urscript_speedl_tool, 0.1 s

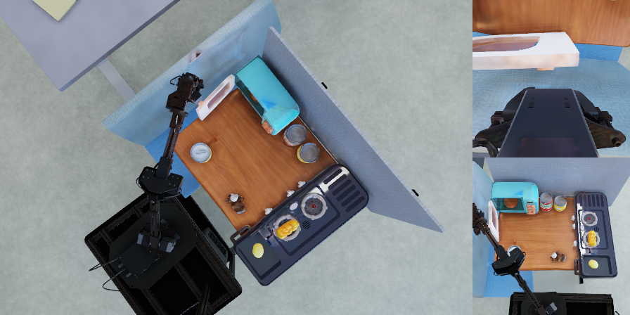R -141 982 240, -7 99 7, -72 -1 -70, 37. Camera 1112, 0 100 5, 100 0 0

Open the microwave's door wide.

speedl(in_tool([0.000, 0.000, 0.000, 0.00, 0.00, 0.00]), a=5)
rq_move(61)
